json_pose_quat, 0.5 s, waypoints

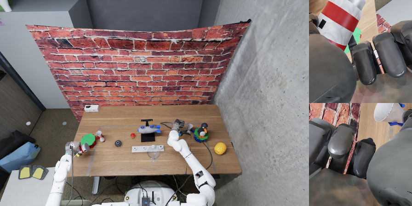R 668 -317 153, 25 -93 -27, -97 -25 -3, 60, tips -74 -129 230, -69 -203 231, -30 -140 134, -6 -137 140, 10 -146 127. L 472 568 135, 6 23 -97, 90 40 15, 52, tips -65 141 220, -65 206 220, -28 154 120, -7 157 116, 12 162 110. Camera -71 -41 1339, 65 0 -76, -2 -100 -1
{"right": {"position": [0.668, -0.317, 0.153], "rotation": [0.361, 0.623, -0.496, 0.486], "gripper": 0.060, "thumb": [-0.074, -0.129, 0.230], "index": [-0.069, -0.203, 0.231], "middle": [-0.030, -0.140, 0.134], "ring": [-0.006, -0.137, 0.140], "little": [0.010, -0.146, 0.127]}, "left": {"position": [0.472, 0.568, 0.135], "rotation": [0.037, -0.534, -0.837, -0.115], "gripper": 0.052, "thumb": [-0.065, 0.141, 0.220], "index": [-0.065, 0.206, 0.220], "middle": [-0.028, 0.154, 0.120], "ring": [-0.007, 0.157, 0.116], "little": [0.012, 0.162, 0.110]}}

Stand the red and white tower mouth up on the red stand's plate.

{"right": {"gripper": 0.062, "middle": [-0.030, -0.139, 0.134]}, "left": {"position": [0.506, 0.634, 0.157], "rotation": [0.251, -0.550, -0.689, -0.400], "gripper": 0.005, "thumb": [-0.065, 0.140, 0.220], "middle": [-0.028, 0.153, 0.120]}}
